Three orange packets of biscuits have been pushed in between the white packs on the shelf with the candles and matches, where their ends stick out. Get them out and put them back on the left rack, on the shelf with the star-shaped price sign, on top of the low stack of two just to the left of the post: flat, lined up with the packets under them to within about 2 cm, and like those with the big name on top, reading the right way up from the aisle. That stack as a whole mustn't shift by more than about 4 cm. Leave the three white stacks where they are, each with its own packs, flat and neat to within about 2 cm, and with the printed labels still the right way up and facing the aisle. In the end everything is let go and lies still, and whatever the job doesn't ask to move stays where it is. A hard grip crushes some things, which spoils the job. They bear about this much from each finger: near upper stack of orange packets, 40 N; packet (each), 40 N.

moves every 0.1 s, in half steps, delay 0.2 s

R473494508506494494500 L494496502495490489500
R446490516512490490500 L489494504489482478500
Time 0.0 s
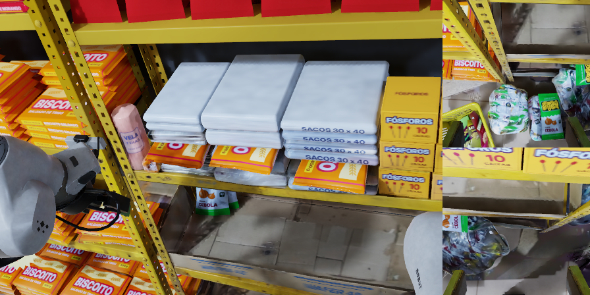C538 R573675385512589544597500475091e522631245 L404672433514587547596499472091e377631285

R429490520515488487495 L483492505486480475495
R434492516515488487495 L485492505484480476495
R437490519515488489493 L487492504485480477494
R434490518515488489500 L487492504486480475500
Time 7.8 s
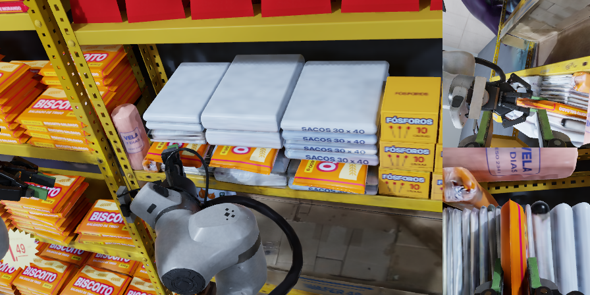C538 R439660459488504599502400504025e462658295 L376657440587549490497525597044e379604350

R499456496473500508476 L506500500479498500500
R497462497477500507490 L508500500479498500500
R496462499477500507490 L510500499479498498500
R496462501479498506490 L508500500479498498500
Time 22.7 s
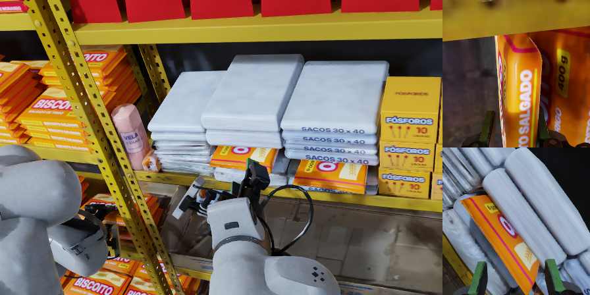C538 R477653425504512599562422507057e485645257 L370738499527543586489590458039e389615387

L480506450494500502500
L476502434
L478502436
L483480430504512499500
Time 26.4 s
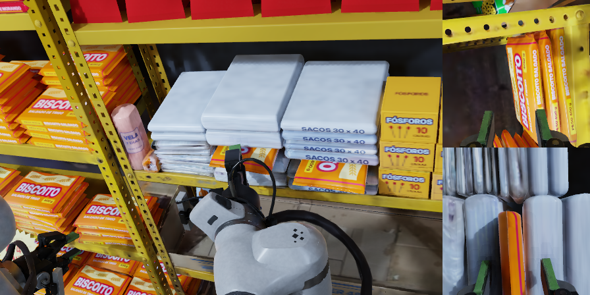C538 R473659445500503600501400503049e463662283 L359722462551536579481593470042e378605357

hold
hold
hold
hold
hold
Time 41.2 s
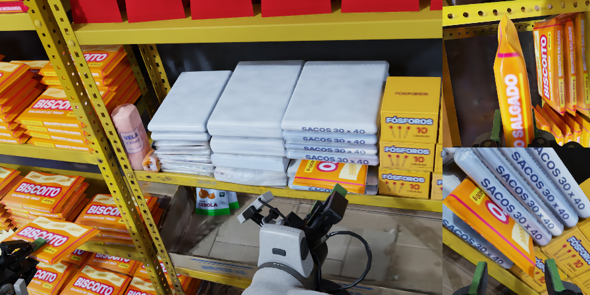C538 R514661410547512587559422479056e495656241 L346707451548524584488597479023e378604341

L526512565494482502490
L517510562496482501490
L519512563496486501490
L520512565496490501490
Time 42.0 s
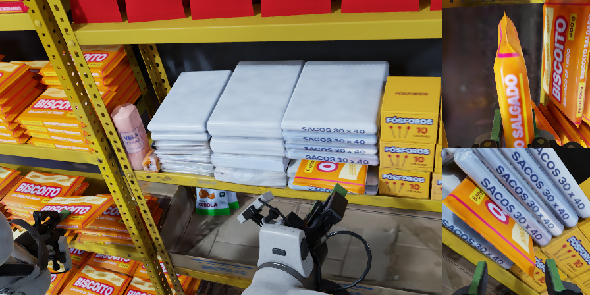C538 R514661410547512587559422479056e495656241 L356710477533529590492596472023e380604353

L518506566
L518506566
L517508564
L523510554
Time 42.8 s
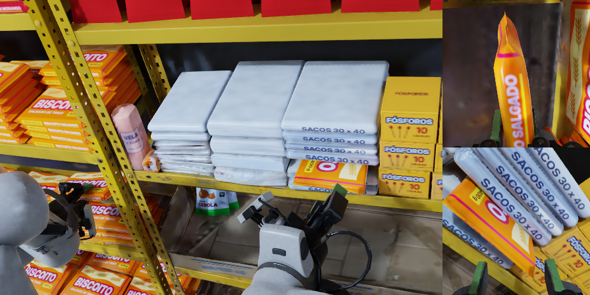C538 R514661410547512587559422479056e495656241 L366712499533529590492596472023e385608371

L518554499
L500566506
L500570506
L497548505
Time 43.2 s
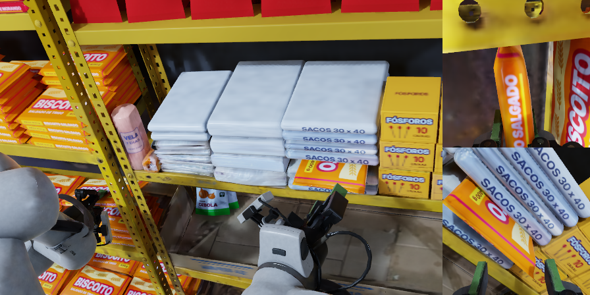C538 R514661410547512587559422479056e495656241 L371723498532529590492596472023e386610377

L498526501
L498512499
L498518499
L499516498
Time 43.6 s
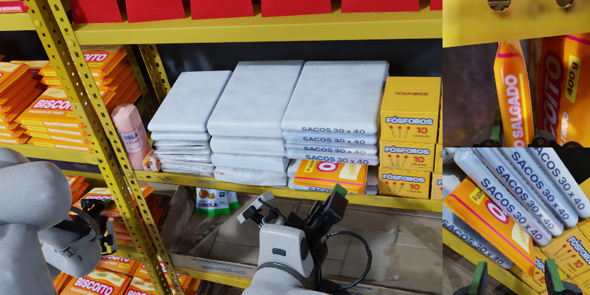C538 R514661410547512587559422479056e495656241 L371729499532529590492596472023e387613384

L500508500
L499506498498500501514
L499504498498500501512
L497510497485496505516
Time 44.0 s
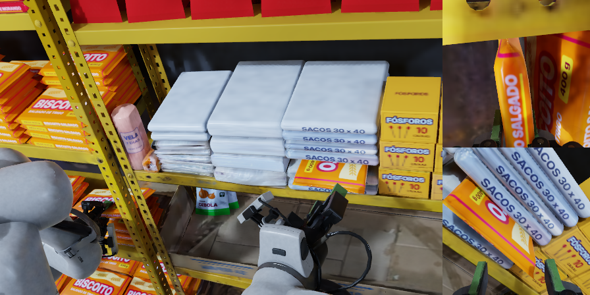C538 R514661410547512587559422479056e495656241 L371731499532529590492596472023e387614385

L496514493471494507507
L497508490467494508507
L496508487471494507500
L486514462483496505500
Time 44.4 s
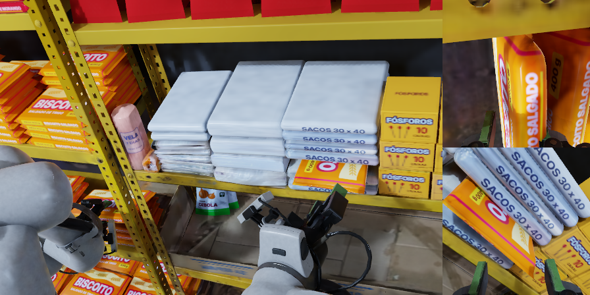C538 R514661410547512587559422479056e495656241 L370732498528543586489590458039e388612382

L484506448494500502500
L480502435
L478502434
L481480431506512498500
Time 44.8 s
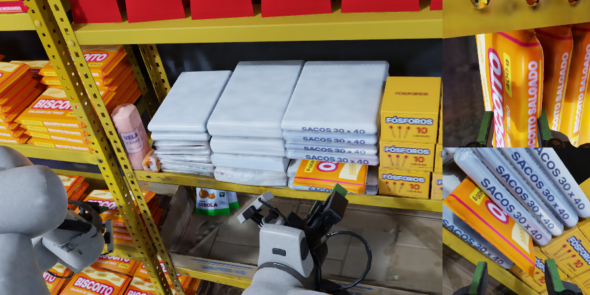C538 R514661410547512587559422479056e495656241 L367733491525550583489587451042e387610377

L482458422510522497500
L475442411513528496500
L477446413513528496500
L483452417511528495500
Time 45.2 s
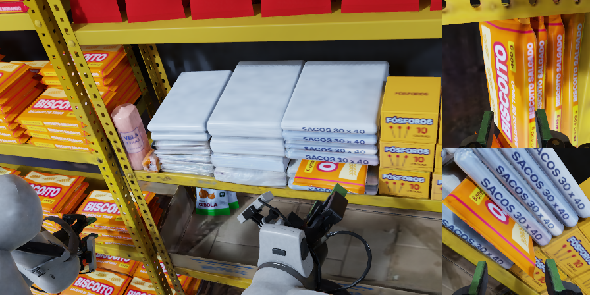C538 R514661410547512587559422479056e495656241 L362725475536543583484590460042e382606363

L481452416511528496500
L488470447506516498500
L498494480
L509514503
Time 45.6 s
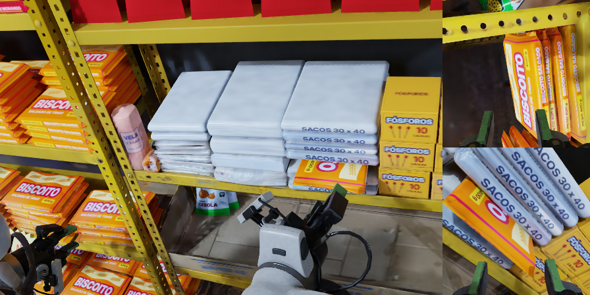C538 R514661410547512587559422479056e495656241 L358715461550535579481593470042e379604350

L503510503
L496506499
L499504498
L502504499
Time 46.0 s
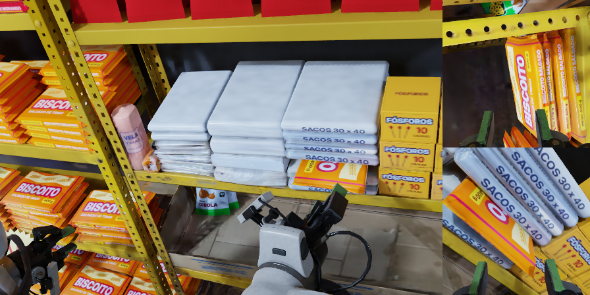C538 R514661410547512587559422479056e495656241 L359715461550536579481593470042e379604348

hold
hold
R499504509496498487500
R498506520490496476500
R496508528489496472500
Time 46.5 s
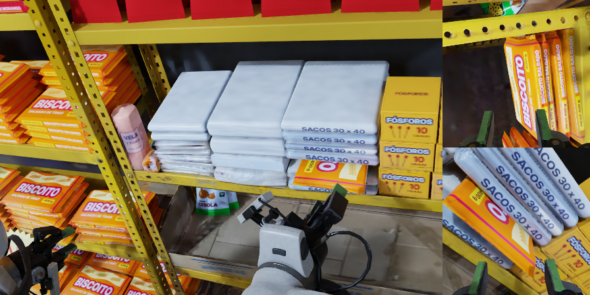C538 R514661410547512588556420481056e494656242 L359716461550536578480593470042e379604349

R495508533491498471500
R494508529491498471500
R496508526491496469500
R497504526491496471500 L520490492501506498500
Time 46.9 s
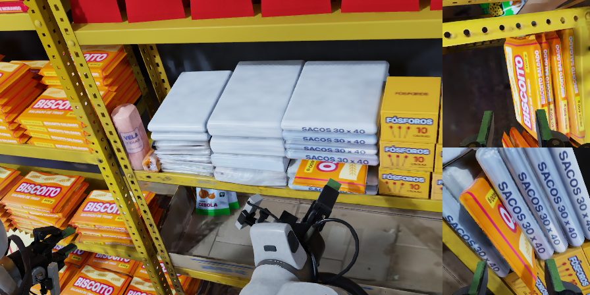C538 R513663416547509588538408489056e488656247 L359716461550536578480593470042e379604348

R497506526492496475500 L539480484501512496500
R499508530492496473500e462508539 L549474477500516494500
R502506533489496470500e457512545 L545474478499514496500
R510506541491498471494 L547476477499514496500
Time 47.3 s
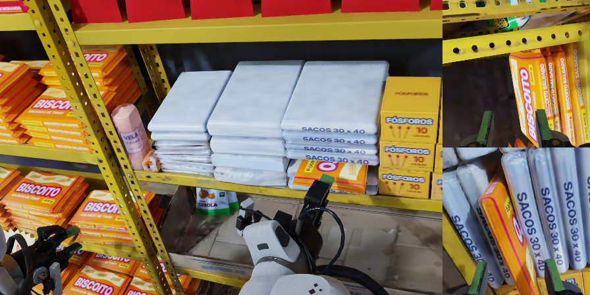C538 R513665420545506589519402497056e479659254 L365713458557534575481594472042e379604345

R517506547492496473494 L548476479499514496500
R521504548495498485495 L547474477501516496500
R522500544e452530575 L545476478501516496500
R505498524 L545476478498514494500
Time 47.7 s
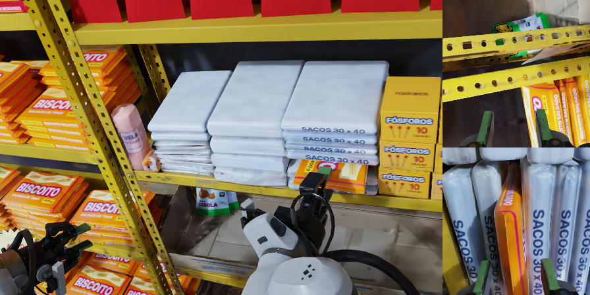C538 R515666427545503589502400503050e471663263 L374709455565533569480594473042e380604338

R498502507 L545476478499514496500
R499502496502500499460 L547474477501514496500
R501500498502500499460 L546476480501514496500
R502500499502500499460 L548476479499514496500
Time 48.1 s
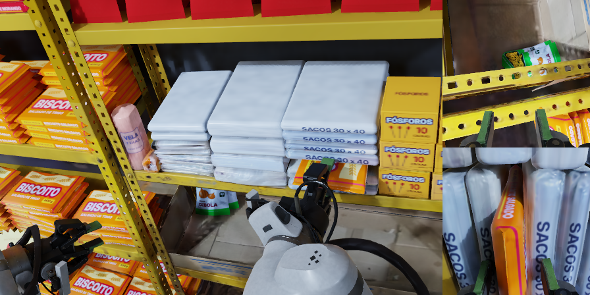C538 R517666432544504589502400503046e466666271 L385703450574530561481595476042e381605332

R501502502500500500464 L548476479499514496500
R500484500489500504473e536408489 L547474477499514496500
R500468500479500506476 L545478478501514496500
R500456500472500511476 L546476480501516496500
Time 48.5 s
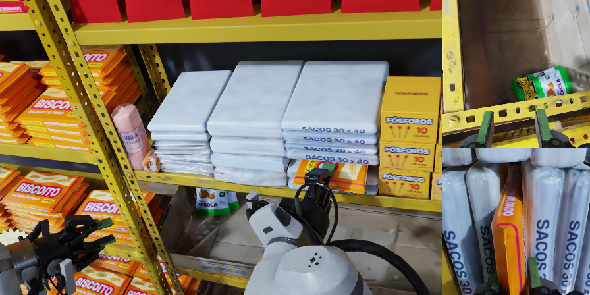C538 R517666432544504590502400504025e469662271 L394699446580528553482596478042e382606327

R499456496473500508476e663318467 L546476480499516496500
R496462495475500508490e650376477 L546476480499514496500
R496462495475500508490 L546476480499514496500
R497464497477500507490 L547478477501514496500
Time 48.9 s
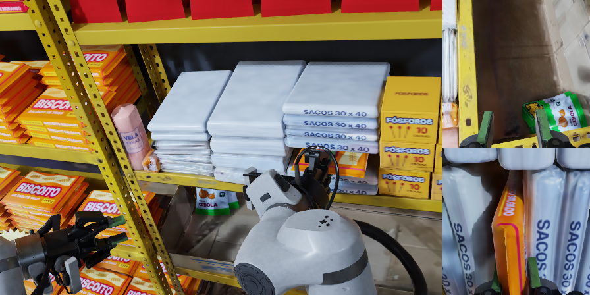C538 R517658432543525587509403523025e493629267 L405694442587525543482596480042e382607323

R496466495479500506490 L546476480501514496500
R495476489487500504490 L545476478499514496500
R493482485490500503490 L547476477499514496500
R492496481500500500490 L546476480499514496500
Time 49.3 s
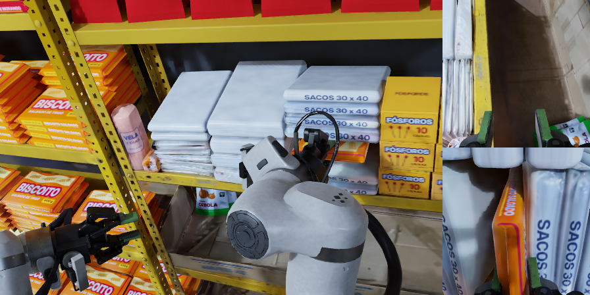C538 R517651431542540582515408537025e511618266 L415689437592521533484597482042e382608320

R491500478504500499490 L546476480501514496500
R490504474508500498490 L547476482501514496500
R490504474508500498490 L547476482501514496500e506500498
R490504474508500498490 L547474482499514496500e506500500
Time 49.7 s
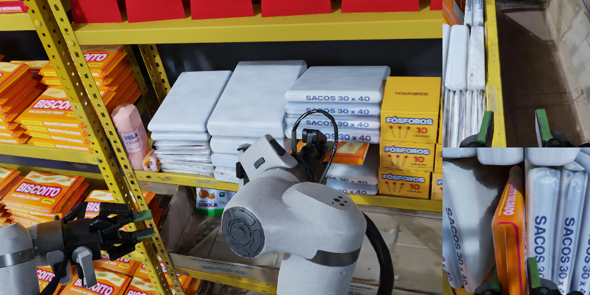C538 R516652428542539582515408536025e514619263 L423685433595519524485597484042e382608318

R490502474508500498490 L547474482499514496500
R487502471508500498490 L545476482501514496500
R489500470508500500490 L547476482501514496500
R489500470508500500490 L547476482499514496500
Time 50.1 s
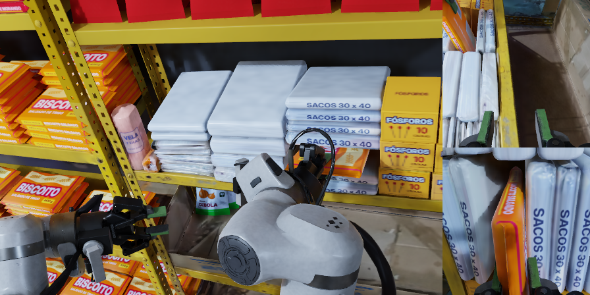C538 R514653423543535583514406532025e512623257 L433681429598516514486598485042e382608318

R488500468508500498490 L547474482499514496500
R488500468508500498490 L547474482501514496500
R488500466506500498490 L547476482500514494500
R488500466506500498490 L547476482500514494500
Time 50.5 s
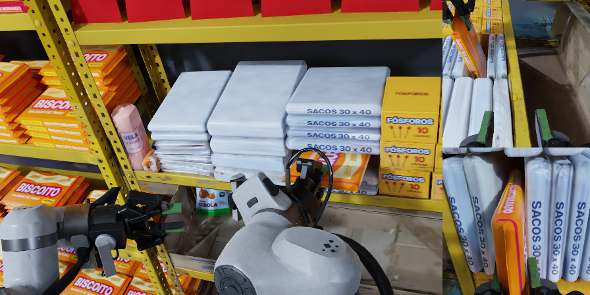C538 R512655417543530585513405527025e513629250 L444675424599512502488598487042e381608319

R487500464506500498490 L545478482499514496500
R487500464508500498490 L545476484501514498500
R488500466508500498490 L545476484501514496500
R488500466505500496490e531522472 L547478483499514496500
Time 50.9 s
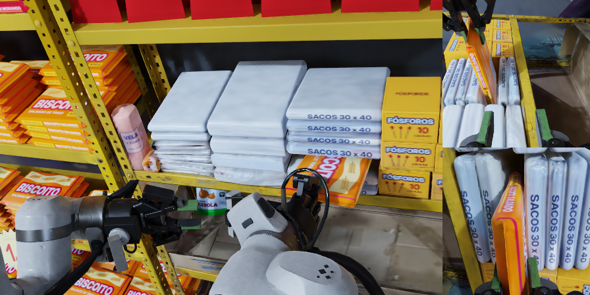C538 R509656410543527586512404524025e516634244 L454670420599509491490599488042e380607321

R488500466504500499490e536518474 L547480482499514496500e512492519
R487502464506500498490 L545480482501514496500e512494517
R489502464506500498490 L543484483499512496500
R489506466507500496490 L547490483501514496500
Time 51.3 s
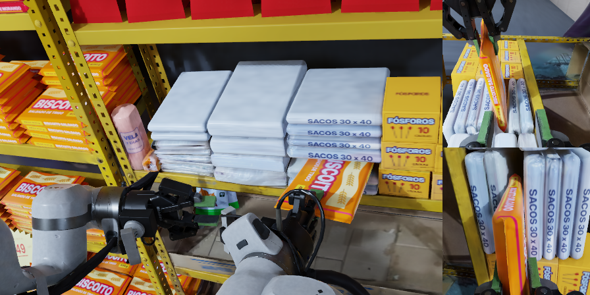C538 R507657405544524587511403522025e520638239 L462666416598506482492599489042e380607324

R487508464507500496490 L554488479501516496500
R487510464507500496490 L551492482500514494500
R489508466507500496490e538520482 L542496487499512496500
R492506475505500496490e534510489 L530500489499508498500
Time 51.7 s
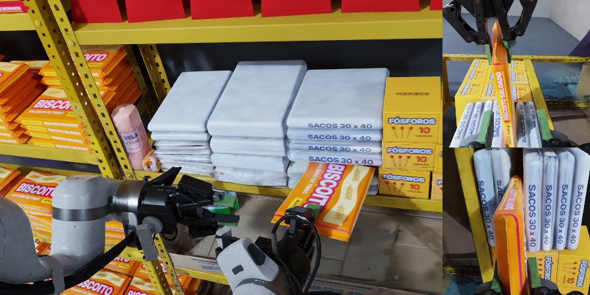C538 R505659398544519588508402518025e525643235 L472664412596503471494599490042e382605329

R491504478505500496490 L523498493501506498500
R492504480505500496490 L517498493501504498500
R492502480505500496490 L515500493499504498500
R494502479506498498490 L513500496500504500500
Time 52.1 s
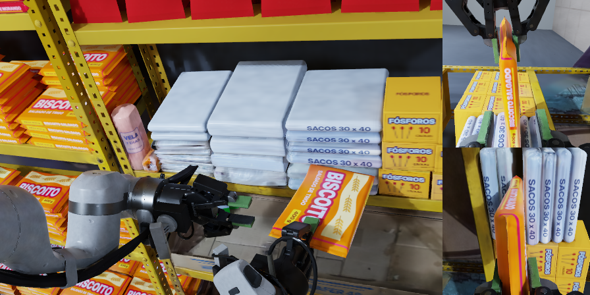C538 R503661393545515588506401514025e531647232 L479664409594501465496599490042e384604334

R494500481 L511500496
R495498483506500498490e524504497 L511498496502504499500
R495492485507502496490e520502498 L511498496
R495494489505500496490 L512500498499504498500
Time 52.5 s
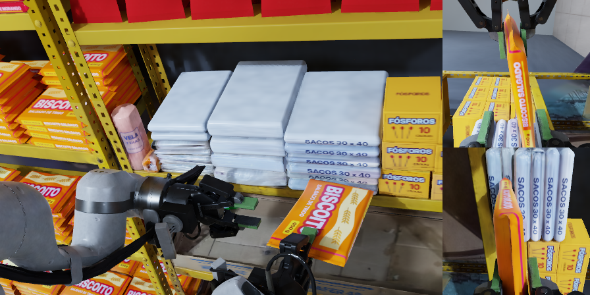C538 R502663389544513589505401512025e535649231 L481664408593500463496599490042e384604335

R496494495 L506500500
R499494498
R501494498
R501494498
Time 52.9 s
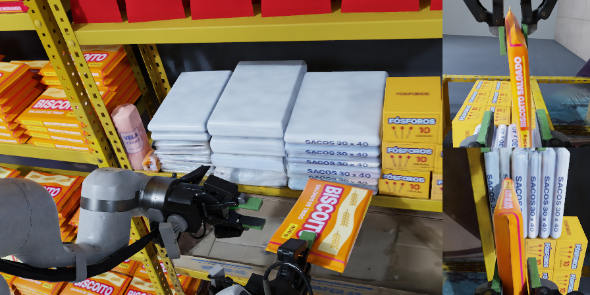C538 R501663388544511589504401511025e537649230 L483664407592499461496599490042e385604337

R501494498
R500494500
hold
hold
hold
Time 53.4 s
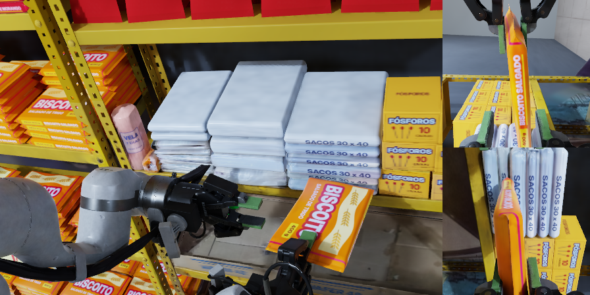C538 R502662388544511589504401510025e537649230 L483664407592499461496599490042e386604338

hold
L527504494500508500500
L554506485499516498500
L573510484499520498500
L568510490499520496500
L557502480499512498500
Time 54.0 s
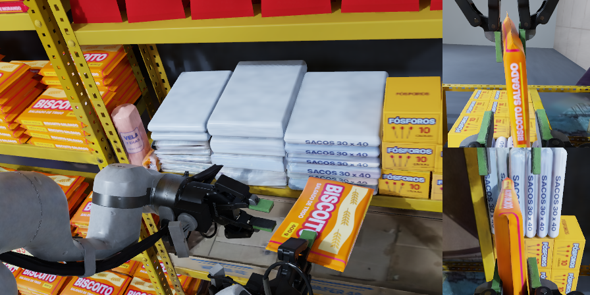C538 R502662388544510589504401510025e537649230 L489665405589499455496599490042e387603341

Re508488506 L553498475
Re511486507 L536500481500498500494
L517498488500498500494
L504500501500498500460
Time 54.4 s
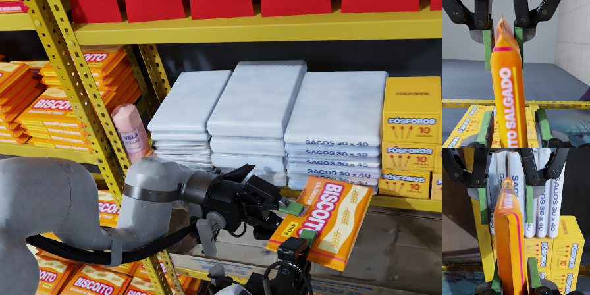C538 R502662388544510589503401510025e537649231 L501665401586498448496599490041e392603348

L502500499500500500464
L502500499500500500468
L499504498500502500476
R499498498502500499537 L499504498500502500476
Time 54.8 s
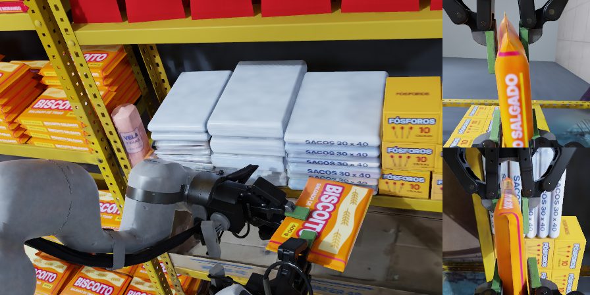C538 R502662388544511589504401510025e538647231 L502665400586498449497599490024e392603347

R499498498502500499537 L499504498500502500476
R500498500500500500537e509488508 L499504498
R500502500498500501528e509486508
R500506500498500501519 L472496513500496500490
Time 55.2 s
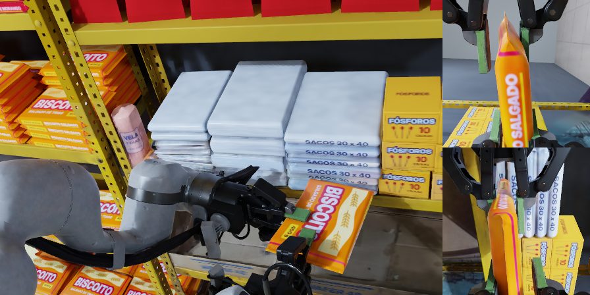C538 R502661388544509589503400509042e538647231 L502666400586498448496599490024e392603347

R500508500500500500510 L444494521500492500490
R502504501 L450494513500494500490
L454494506499496498490
Re511486507 L454496514500494500490
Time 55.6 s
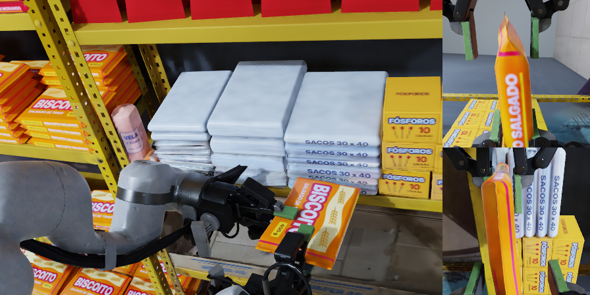C538 R502662388544510589503400509062e540646232 L494666403588499452496599490024e390603345

Re511484509 L455496516
L449494510500496500490
L449498510498494501490
L454500514500494500490
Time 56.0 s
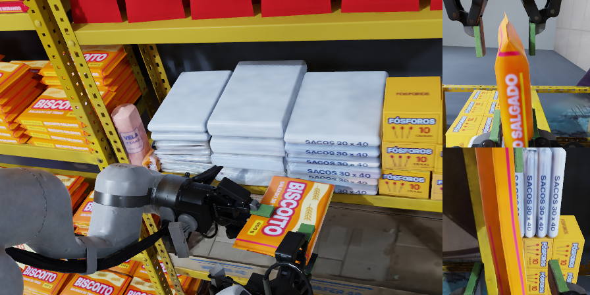C538 R502662388544510589503401509062e540645233 L486666405589499455496599490024e388603342

L451498505500492500490
L452506506501490502490
Re511486509 L454506508500490500490
Re512484511 L450504501502490499490
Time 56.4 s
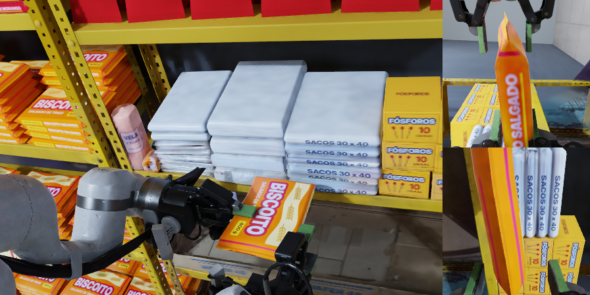C538 R502662388544510589504401509062e541644233 L476667409592500461495599490024e385604338

L451510503502488501490
L455510503501488502490
L453506498500490500490
L451510505502488501490
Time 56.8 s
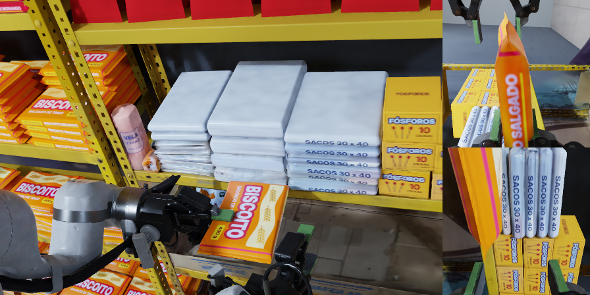C538 R501662388544510589504401509062e542642234 L467669410595501468495599491024e383604333

L454510506502488501490
Re511486509 L452506500502488499490
Re512484511 L451510505501486502490
L454510508501488502490
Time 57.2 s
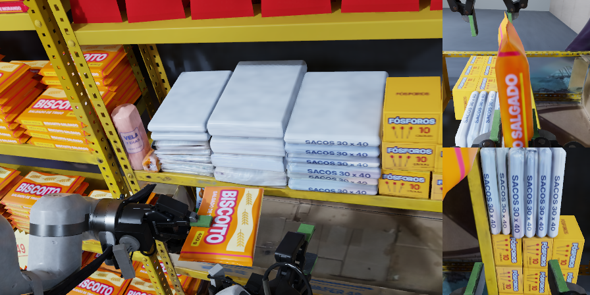C538 R502662388544509589503400509062e542642234 L457672411597503476495600492024e381606326

L456506499502490499490
L452510506502486501490
L454512508501486502490
L454506501500488500490
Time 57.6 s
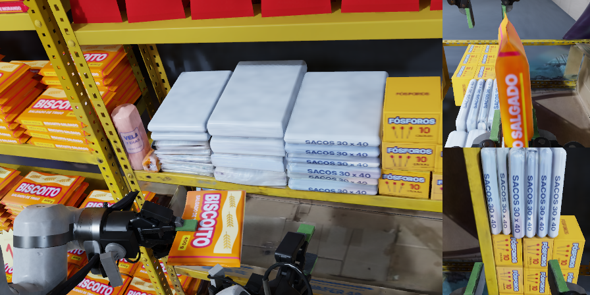C538 R502662388544510589504401509062e544641235 L446675413599505487494600492024e381607322

Re509486510 L452510508501486502490
Re512484511 L454510512502486501490
L457508503502488501490
L453510510501486502490
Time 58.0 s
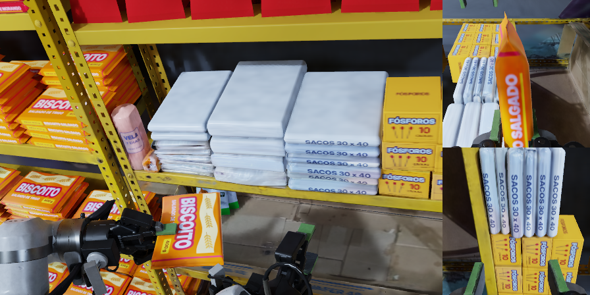C538 R502662388544510589503400509062e544640236 L436678415600507497493599492024e382608318

L455510510501486502490
L456506505502488499490
L454512512501484502490
Re509488510 L455510512501486502490
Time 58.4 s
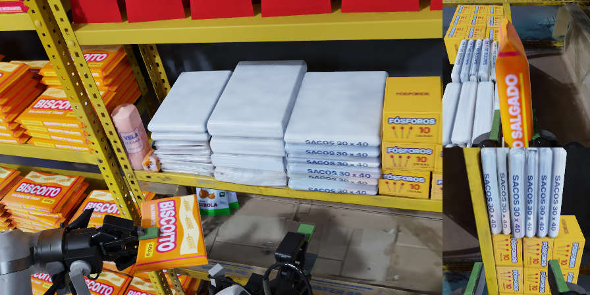C538 R502662388544510589503401509062e545639237 L428680417600508506492599492024e383609315

Re512486511 L458508507501488502490
L452510515502484501490
L456510513502486501490e511496507
L459510508500490500490e510494512
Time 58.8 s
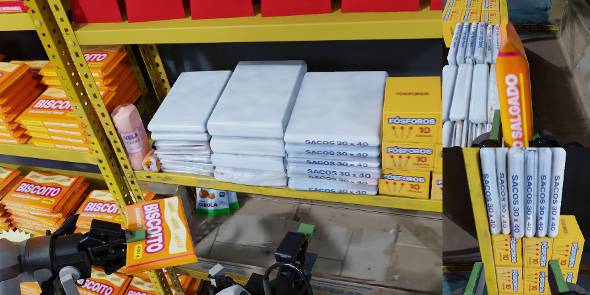C538 R501662388544510589504401510062e546638237 L417683421598511519491599492024e384609315

L451514517501486502490
L455508516501486502490
Re509490510 L461508510501488502490
Re510488512 L451512519501484502490
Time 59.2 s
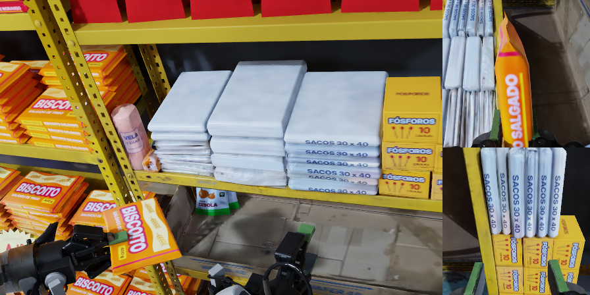C538 R502662388544510589504401509062e547637238 L409686423596512527490599491024e385608316

L455510516501484502490
L460508512500488500490
L453510518501484502490
L457508517501486502490
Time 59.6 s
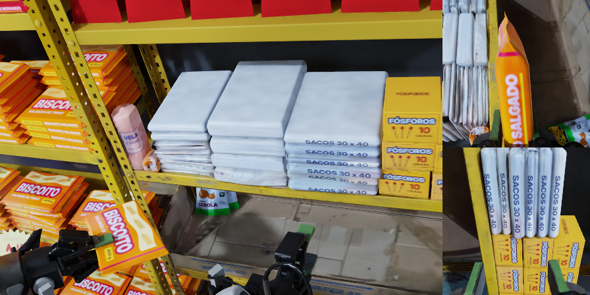C538 R501662388544510589504401509062e548636239 L400688426592514536489599490024e386608317

L460508514501488502490
Re509490510 L452512521501482502490
Re510488512 L455510518501484502490
L463508516502488499490e501494523
